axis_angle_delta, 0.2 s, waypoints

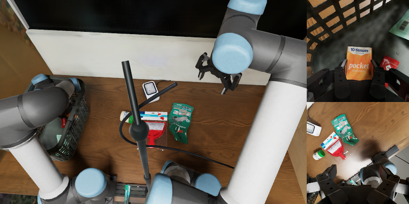R 276 -203 576, 0 0 -100, -66 -75 0, 85. L 408 514 56, -25 -36 -90, -80 61 -2, 44. Camera -145 -12 1081, 55 2 -83, 5 -100 1

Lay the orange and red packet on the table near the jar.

right position: 0.0 0.0 0.0
left position: 0.0 0.0 4.5; rotation: 0.30 -0.06 0.95 0.2; gripper: 0.3
